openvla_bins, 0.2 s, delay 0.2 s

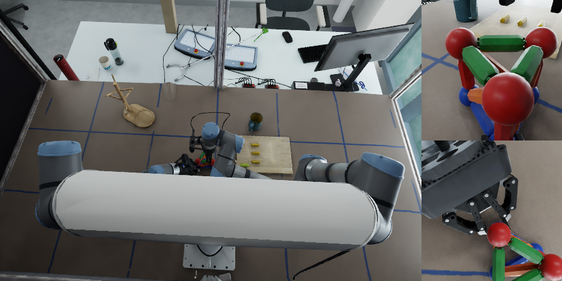R -11 87 1442, -3 43 90, 5 -90 43, 35. L -72 151 1558, 68 -4 73, 46 80 -38, 34. Camera 1489, 1 -44 -90

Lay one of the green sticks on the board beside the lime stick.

129 132 136 128 128 128 104 128 128 128 128 128 128 1
